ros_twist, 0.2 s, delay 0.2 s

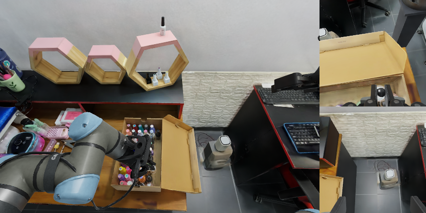R 379 -362 463, 49 1 -87, 0 -100 -1, 88. L 232 38 198, -8 -52 -85, -99 15 0, 13. Camera 71 -2 791, 59 2 -80, 2 -100 -1

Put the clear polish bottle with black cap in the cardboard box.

right_twist: {linear: {x: 0.000, y: 0.000, z: 0.000}, angular: {x: 0.00, y: 0.00, z: 0.00}}
right_gripper: {position: 0.088}
left_twist: {linear: {x: -0.001, y: -0.010, z: -0.115}, angular: {x: 0.00, y: 0.00, z: 0.00}}
left_gripper: {position: 0.000}
